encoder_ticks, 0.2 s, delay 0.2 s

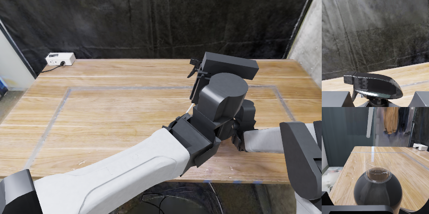R joints 3 123 64 36 -79 -25, 434 -64 76, 13 99 -8, 99 -13 5, 56. L joints -51 105 89 15 -45 7, 425 -90 311, 99 -11 -1, -11 -98 -13, 28. Camera 34 21 635, 69 1 -73, 1 -100 -1
2083,3442,2781,2454,1152,1765,56,1463,3244,3059,2219,1534,2126,28

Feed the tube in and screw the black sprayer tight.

2085,3430,2770,2420,1149,1779,15,1435,3303,3065,2382,1485,2197,0
